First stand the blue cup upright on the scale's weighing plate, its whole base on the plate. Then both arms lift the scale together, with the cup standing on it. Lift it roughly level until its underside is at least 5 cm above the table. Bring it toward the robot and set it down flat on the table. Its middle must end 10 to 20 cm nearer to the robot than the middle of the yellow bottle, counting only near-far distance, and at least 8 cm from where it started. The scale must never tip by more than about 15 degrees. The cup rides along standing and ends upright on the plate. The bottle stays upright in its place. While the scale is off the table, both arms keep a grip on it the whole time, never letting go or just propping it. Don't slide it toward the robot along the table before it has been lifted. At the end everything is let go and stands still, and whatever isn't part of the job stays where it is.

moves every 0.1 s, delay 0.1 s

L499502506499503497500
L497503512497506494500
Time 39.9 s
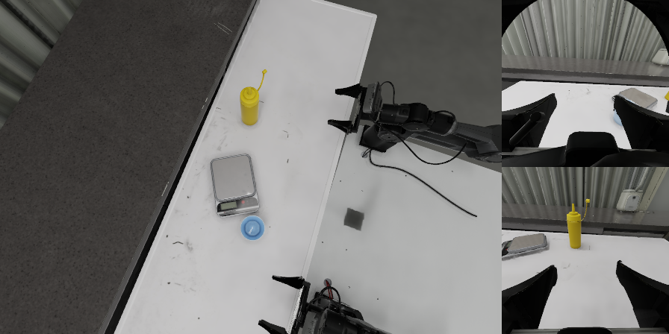C575 R565679348409529530529492596100 L510669211406513533533499594100

L495509528493513488500
L493511542491519485500
L496511553489523485500
L498512558489524487500
L503516558489523488500
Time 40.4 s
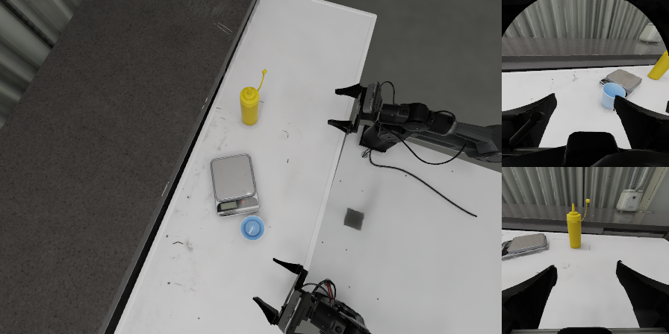C575 R565679348409529530529492596100 L510678224421538549552500585100

L506519557490522489500
L506515545493517492500
L505509534496513495500
L502501520499507498500
L500496512501504500500
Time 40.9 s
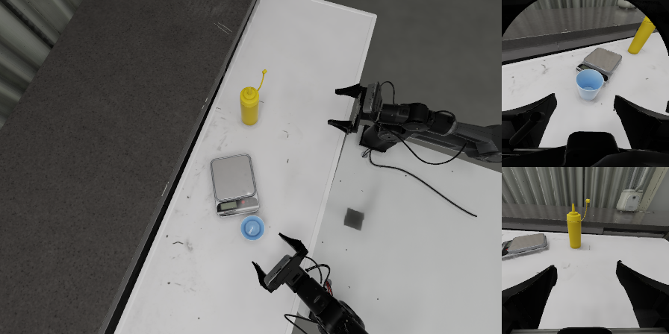C575 R565679348409529530529492596100 L513686240442556559572501570100

L499493507
L498493506
L498494505
L497493505
L497494504
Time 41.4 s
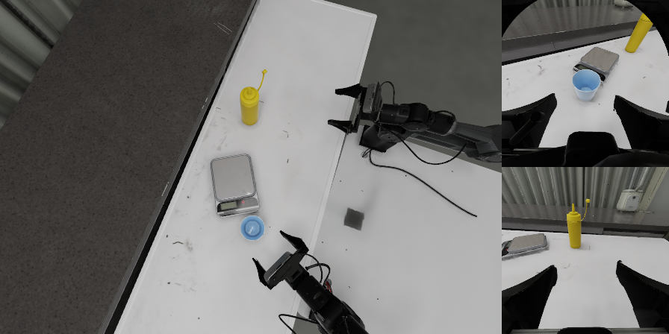C575 R565679348409529530529492596100 L513686242443556561573501568100

L498496502
L499498501
hold
hold
hold
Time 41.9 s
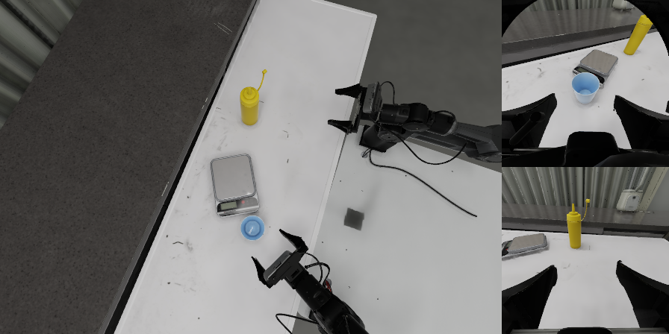C575 R565679348409529530529492596100 L512685243443555561574501568100

hold
L498504505500501499500
L495508510
L487517517
L480523522
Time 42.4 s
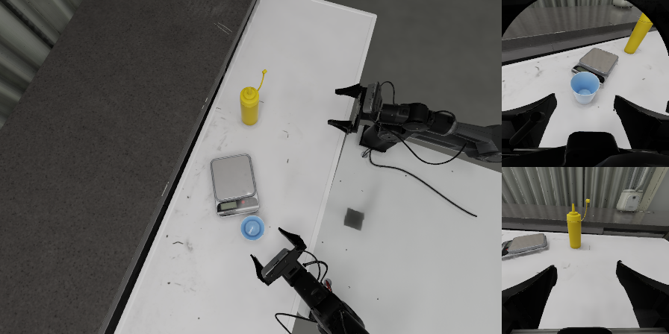C575 R565679348409529530529492596100 L511687244445556561574500567100

L477525524
L476525523502499503500
L479521519502499504500
L481519516502499504500
L487511511502499503500
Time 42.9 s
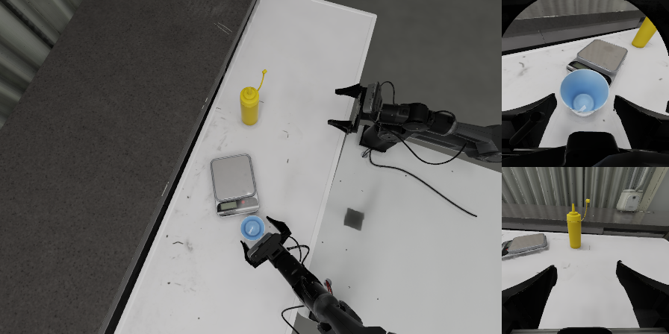C575 R565679348409529530529492596100 L503701253446558561574499567100

L491504507502499503500
L495497503502499503500
L498494501
L499493501
L500493501
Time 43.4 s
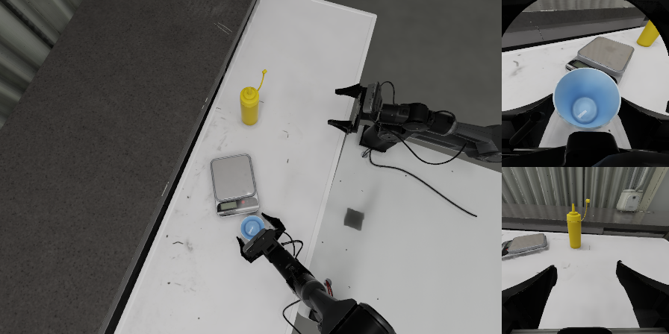C575 R565679348409529530529492596100 L501705255445557561573499568100

L500493501
L500493501
L500493500
L500494500
L500495500
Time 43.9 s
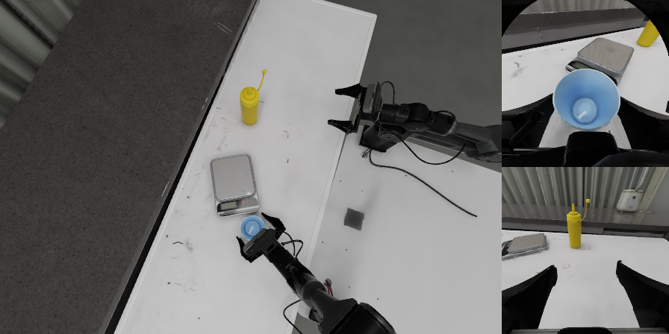C575 R565679348409529530529492596100 L500704256444556561573500568100

L501498500
hold
hold
hold
hold
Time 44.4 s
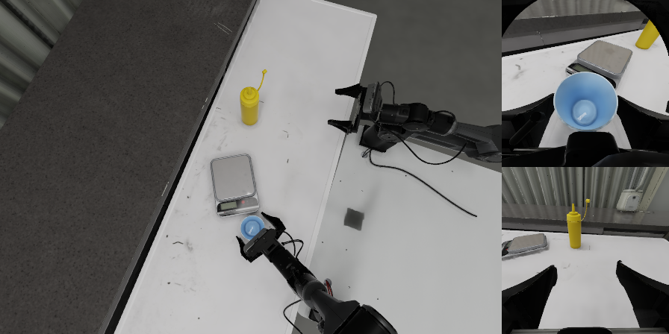C575 R565679348409529530529492596100 L500703256444555561574500568100

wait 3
L500500500500500500462
L500500500500500500462
L500500500500500500476
L500500500500500500494
L500500500500500500494
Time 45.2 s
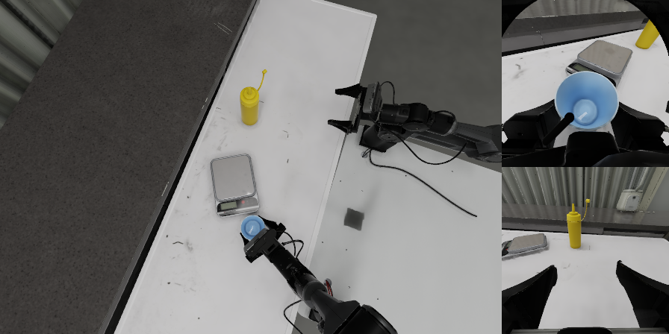C575 R565679348409529530529492596100 L500703256444555561573500568068

L500500500500500500494
L499493501500500500504
L499486502500500499490
L494471505499500500504
L489459509499499501500
L480453518500497503500
L475453525501495504500
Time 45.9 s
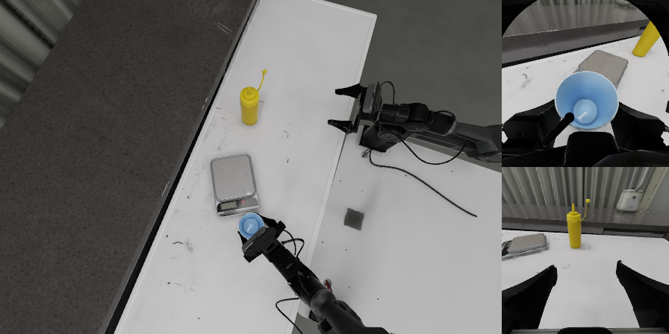C575 R565679348409529530529492596100 L498693258442554561573501568068

L469461537501493504500
L466468546501492504500
L470480553500493501500
L476490556498494499500
L487499560497497496500
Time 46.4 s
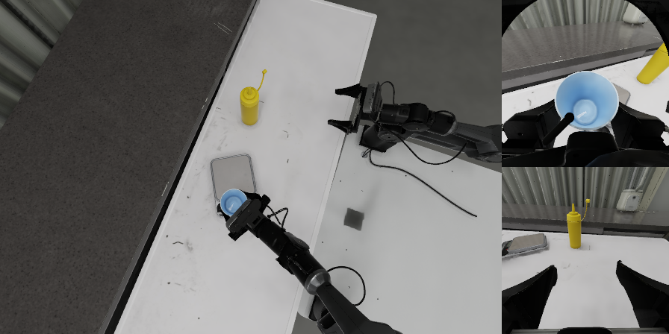C575 R565679348409529530529492596100 L485679274433549556566503575068

L495503564497499494500
L502514556498501494500
L507521548499503495500
L507524530501503496490
L506522519502504498490
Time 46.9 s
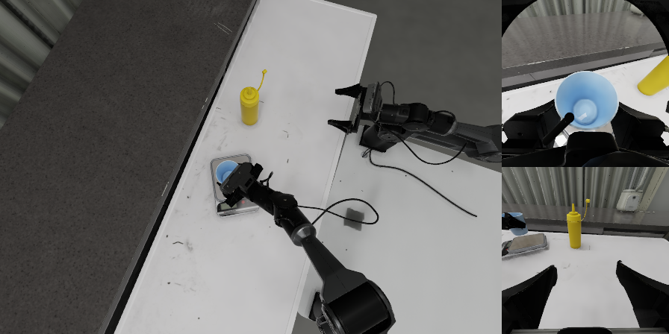C575 R565679348409529530529492596100 L482686294434556550562503579068

L504514512503504499504
L504508510503505500500
L504505508502504501500
L503504506501504501500
L503501505501503501500
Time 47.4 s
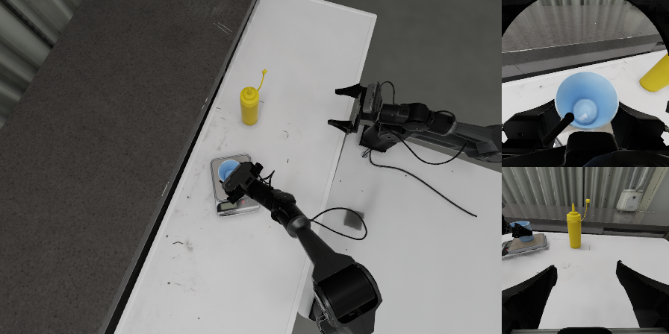C575 R565679348409529530529492596100 L483693297435556551562501578068

L504501505501504500500
L504501504500504500500
L504501504500503499500
L504501504499503499500
L504501503499503499500
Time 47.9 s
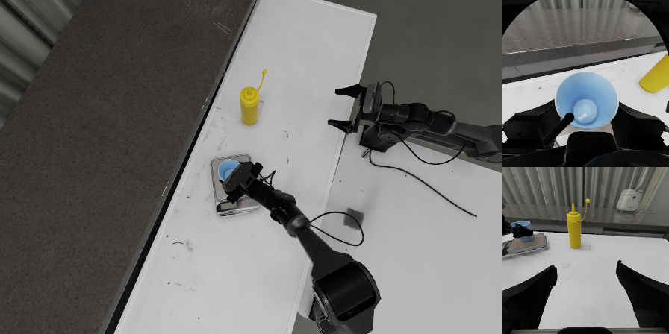C575 R565679348409529530529492596100 L483693297434554552563500578068

L504501503500503499500
L504501503500503499500
L503502503
L502501501500501499490
L502501500500501499504
hold
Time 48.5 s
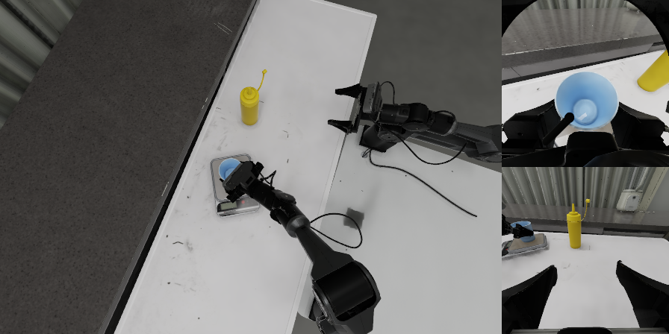C575 R565679348409529530529492596100 L483693298435554554564501577068

hold
L501501500500500499490
hold
R498494502504499499460 L501501500499500499522
R496489504509498497460 L501501500499500499522
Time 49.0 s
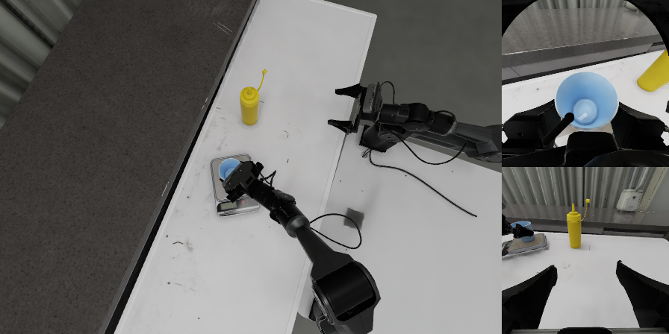C575 R565679348409529529528492596093 L483694298436555554565500576072

R488475507520496494465 L500500500500500500514
R481459510530493493484 L497496500
R470446509537489494495 L498493498501499503500
R463441507540486494500 L500491497501499503500
R456447503540484493500 L508485491
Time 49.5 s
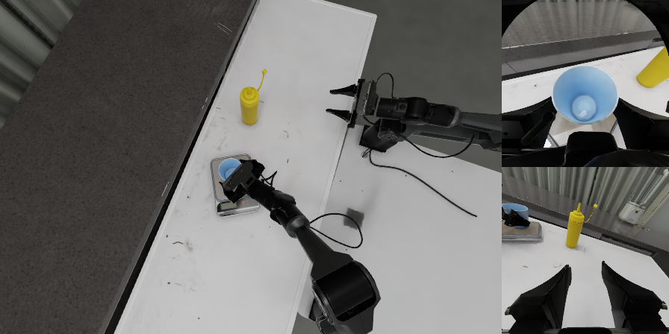C575 R560673350410532530517463591051 L485696297438557553565500576089

R452453500539482493500 L515478487
R447462495537479493500 L523466479504499500500
R443467492536477494500 L528459473505499498500
R441476487534475494500 L515458477510501489500
R440483484532473495500 L501463485515503480500
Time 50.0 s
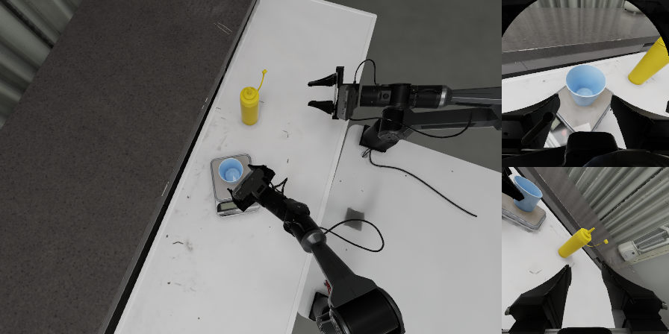C575 R541662349407533519486424563051 L492686290438556555564496576089

R441494480530471495500 L489472485515503472500
R442501477528470495500 L484477479513502468500
R445510475525468496500 L484489470507501466500
R448515473523467497500 L485500461502500464500
R455523470521466498500 L488516457499499463500
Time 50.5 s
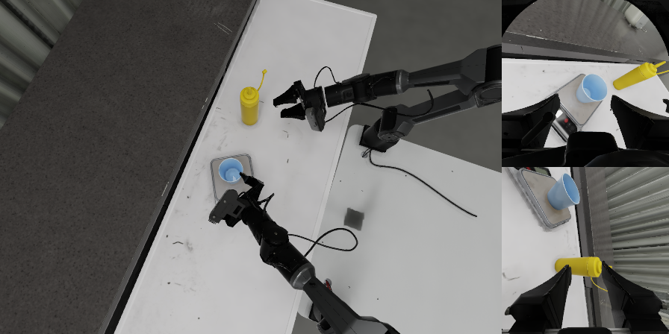C575 R519670339411544491455412519051 L487677280461565565555460573089

R460528471519466499500 L490525458499498462500
R468534470516466500500 L491534464503498461500
R473536470513466500500 L492538470508498460500
R479532474510471502500 L493532478515498463500
R483527478507476503500 L492524484520498466500
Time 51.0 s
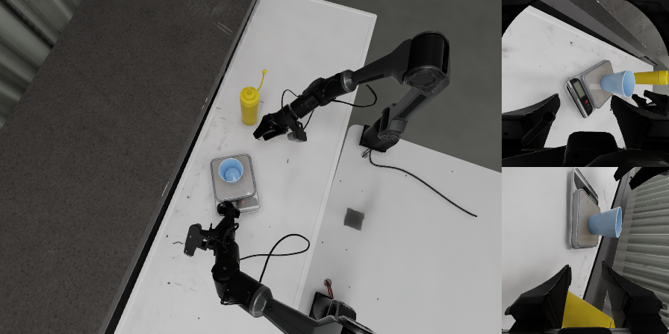C575 R508692324429556457448418478051 L479689261490577563526441577089

R484516485505484505500 L497517497520499475500
R484507490504491506500 L502512507518500482500
R484497496503497507500 L507504514515501489500
R484489500503500507500 L509497517512502492500
R483482504502502507500 L510491515511502493500
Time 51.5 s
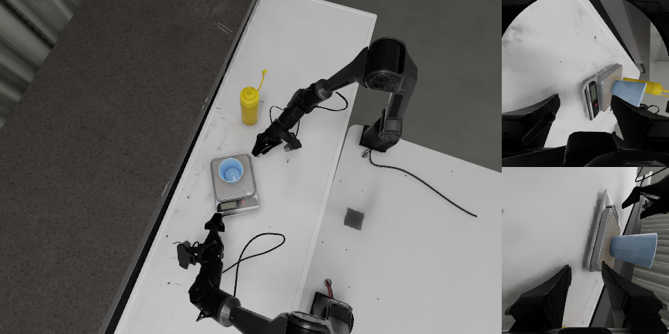C575 R507706317442560445452420464051 L474700255502570571508429570089

R484478506502503507500 L511489514510502494500
R485478507501503507500 L510488513510502494500
R486478507501503507500 L511488513510502494500
R486478506501503507500 L511488513510502494500
R486477507502503507500 L511488513509502493500
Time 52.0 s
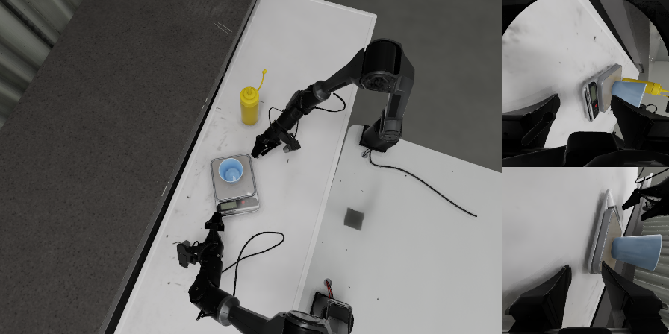C575 R506707316442560444452420464051 L474701256502569572508428569089

R488479506502503507500 L511489511508502494500
R491484505501502505500 L510491508506503495500
R495492504501502503500 L508494506505502496500
R498497503 L505496504503502498500
R499499502 L502498502
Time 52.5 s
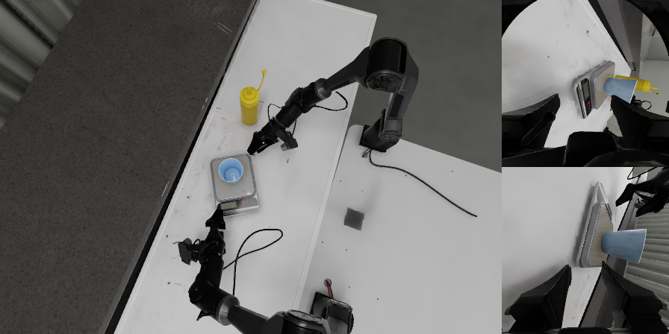C575 R503702317438556446456417464051 L476698259506564577505423564089

hold
hold
hold
hold
R500502499 L500503501500500500460
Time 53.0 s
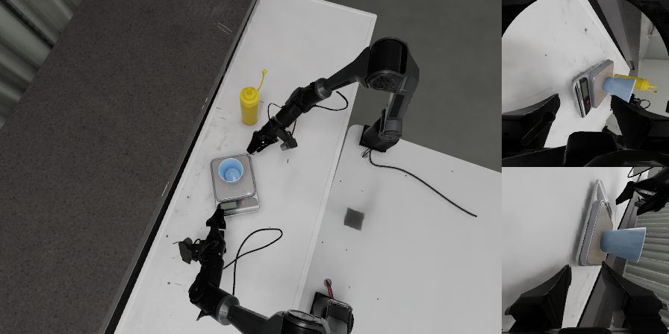C575 R502702318437556447457417464051 L477698259507563577505422563089

R498503499 L500505501500500500460
R495507497 L500512504500500500460
R492511495 L499517506500500500475
R489515493 L499522507499499500488
R488517493500499499500 L499524506
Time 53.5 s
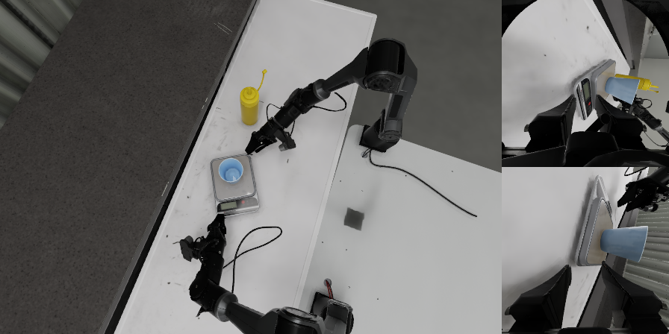C575 R501703317436556447457417464051 L477701261508562578505422562033

R487515492 L499523508
R487512490 L501521509
R489508490 L502515512
R490506490 L503509513
R493505492 L502505510
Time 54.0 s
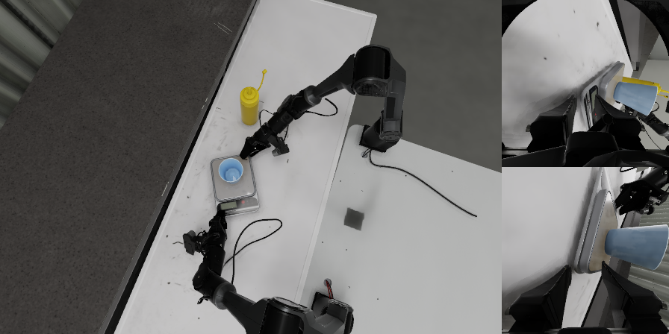C575 R496707314437556447457417463051 L477709265507563578504422563031

R495505494 L501502507
R497504496 L500501503
R498503497
R499502497
R500502497
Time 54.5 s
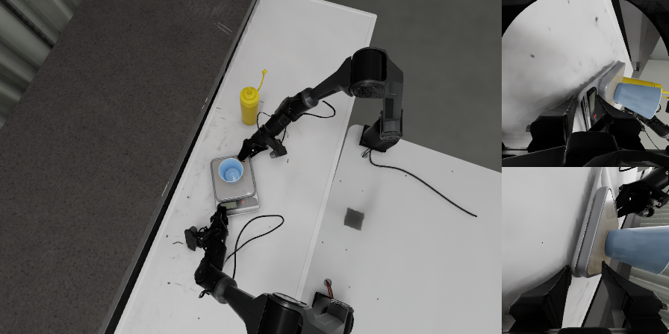C575 R494707313437557447457418463051 L477710267507563578504422562031

R500503497
R500502498
R500502498
R500502499
hold
R501502499
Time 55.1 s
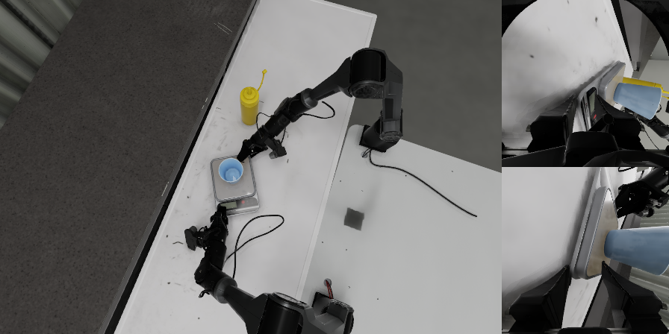C575 R494707313437556447457417464051 L477710267507563578504422563031

hold
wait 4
R501501500500499500460 L500501499500500500468
R501501500500499500460 L500501499500500500468
R500498499500499500460 L501499501501501499478
R500498499500499500460 L501499501501501499479
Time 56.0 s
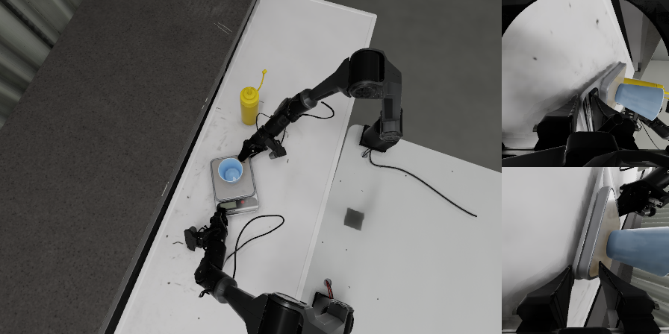C575 R494708313437557447456418464041 L476710267506564577505423563022

R500498500500499500460 L501499501501500499479
R500498499
hold
hold
hold
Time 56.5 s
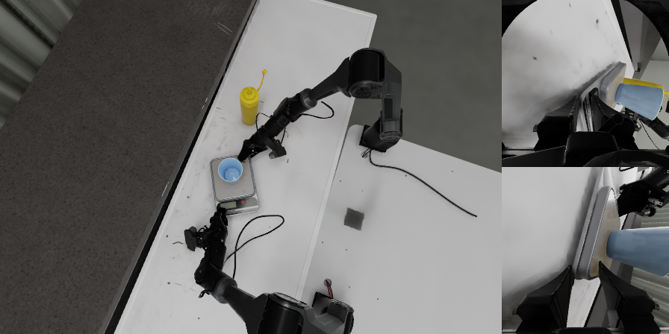C575 R494708313437557447456418464041 L477710267506563577504423563022

R500496500 L501498501
R500494500 L501495501
R500484500 L501485500
R501473499 L501474500
R500460500 L501461500
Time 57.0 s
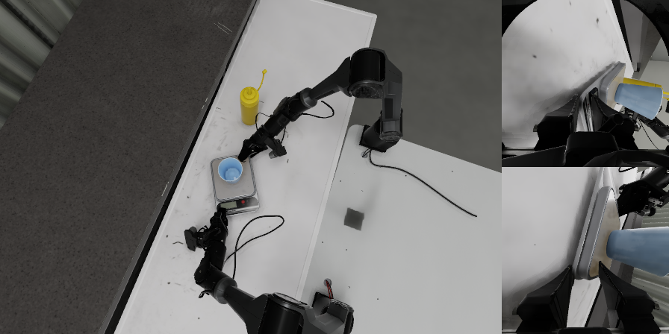C575 R495707313439558446454419464041 L477709267508563577503423563021

R498450500501500503490 L498450501
R499445500501500504490 L499446501501501503490
R501444499502500504490 L501445500501500504490
R515456493502500504490 L515457493501500504490
R527468488502500504490 L528469488501500503490
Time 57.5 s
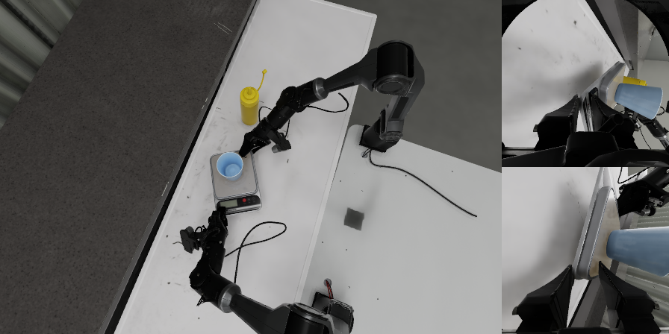C575 R497692312439558446453419465041 L479693266509564577502423564021

R537482483502500504490 L538483483501500503490
R541491481502500503490 L542493480
R536504483502500504490 L537506482501500503490
R530514486503500505490 L531516486501500504490
R516525493503500505490 L517528492501500504490
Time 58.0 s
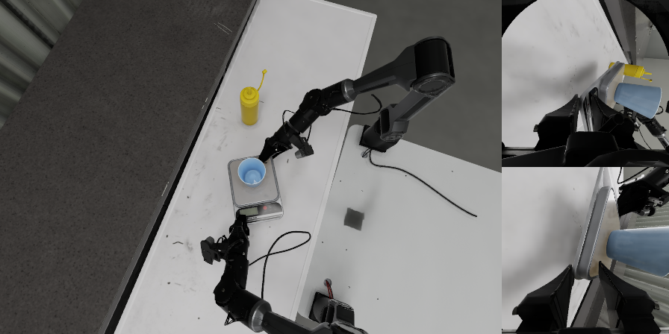C575 R513688305440558445452419466041 L495689259509563577501423564021

R505532497503500505490 L506535497501500504490
R497533500503500505490 L498536500501500504490
R496534501502500503490 L497538501
R497528501502500502490 L498531501
R497523501 L499526500
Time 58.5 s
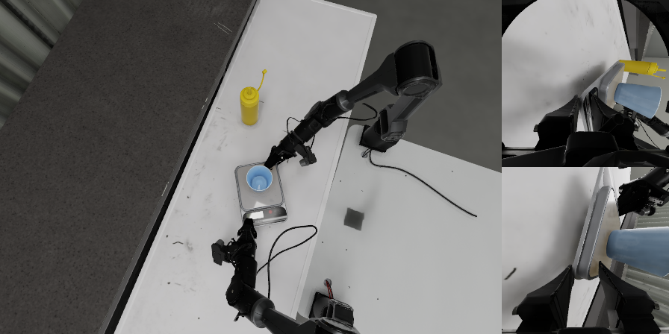C575 R516700304438557446455418465041 L499701258508562578503422562021

R498518500 L499521500
R499517500 L500519500
R500514500 L500516500
R501512500 L501514499
R501509501 L501511499
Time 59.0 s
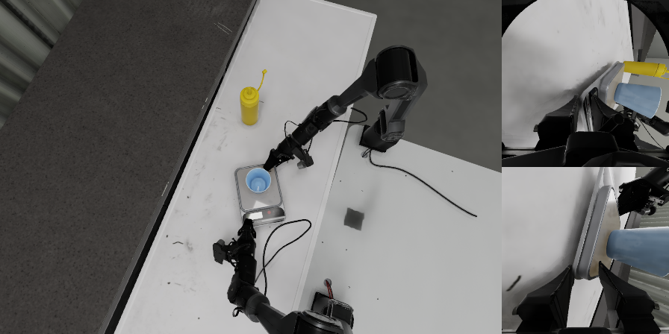C575 R516706304438557447455418465041 L498708258507562578503422562021

R502507501 L501509498
R502505500 L501506498
R502503499 L501505498
R502502500 L501505498
R502502500 L501504498
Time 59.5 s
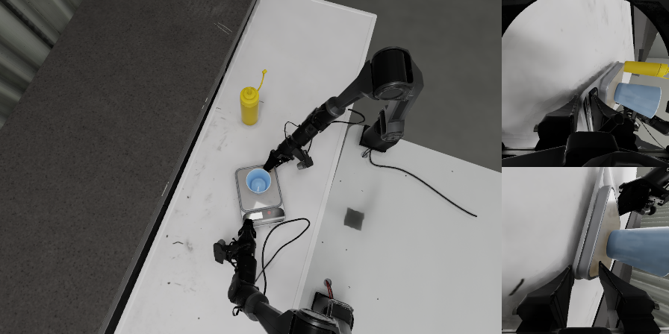C575 R516708304438557447455418465041 L498709258507562578503422562021

R502502500 L501504498
R501502500 L500504498
L500503498
L500503499
L500503499
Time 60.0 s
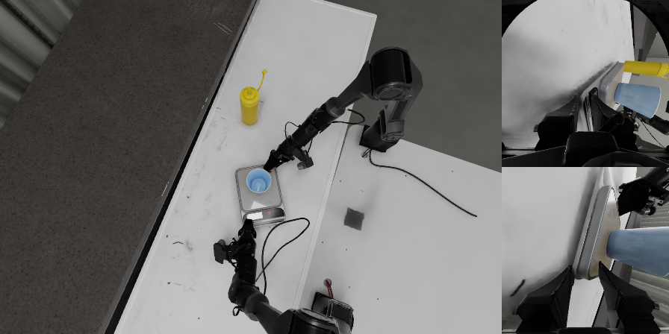C575 R516708304437557447455418465041 L499710258507562578504422562021

L501503499
L501502499
L501502499
L501502499
L500502499
L500502499
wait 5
R500500500500500501514 L500501499499500500514
R500500500500500501513 L500501499499500500513
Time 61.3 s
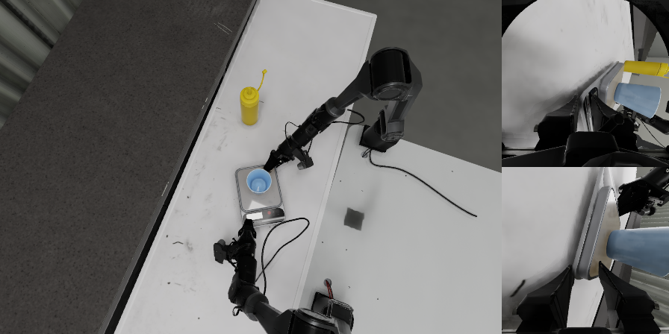C575 R516708304437557447456418464041 L498710258507562578505422562021

R500500500500500500511 L500501499499500500510
R501503502498503496500
R501504502498503496500
R501503502498503497500
R503502503499502497500 L500499497
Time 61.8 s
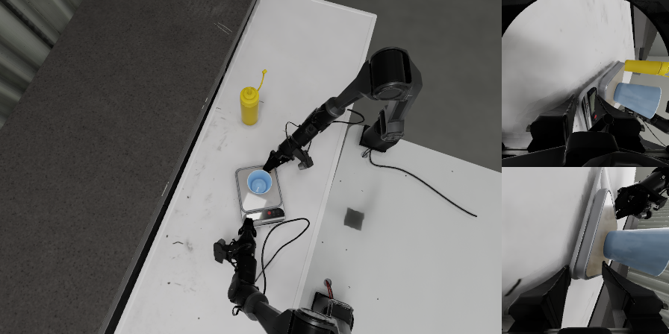C575 R516707303437555446459417463052 L499710258507562578506422562031

R505500504 L500498495
R512495509 L499493486
R518490514 L499488479
R523478517 L498476472
R524466518 L499464470502499498500
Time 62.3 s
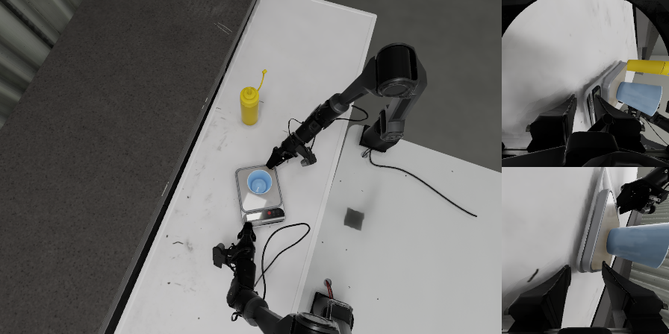C575 R520706307438558447455418464052 L498710253507565576507424565032

R519466513 L501461478504500498500
R515472508 L504462487505500497500
R509484503 L503472497505500498500
R504491501 L503479503505500498500
R501496500 L502484505506500498500
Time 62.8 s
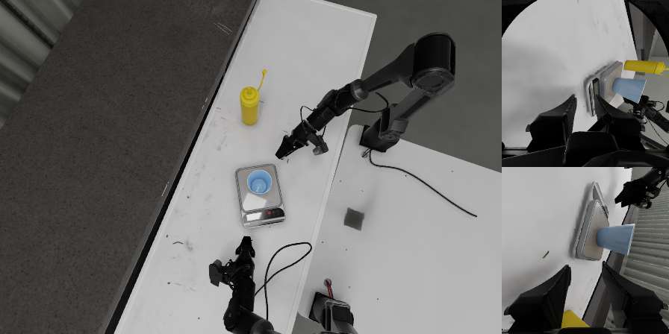C575 R526696312438557447457418463052 L497702244507567574506425566032

R500497499 L501485506506499498500
R499497499 L501485507506499499500
R499497499 L500486507505499499500
R499497499 L500488506505499499500
R499498499 L499491504503499499500
